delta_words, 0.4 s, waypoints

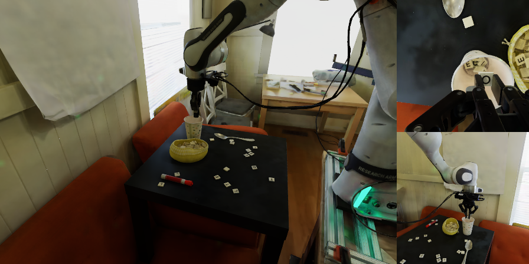R -5 380 894, 3 100 1, -18 1 -98, 17. Camera 520, 0 47 88, 100 -1 0

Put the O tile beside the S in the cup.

R left 11 down 1 away 3 tipnear 1 ccw 1 tipleft 1 close 17
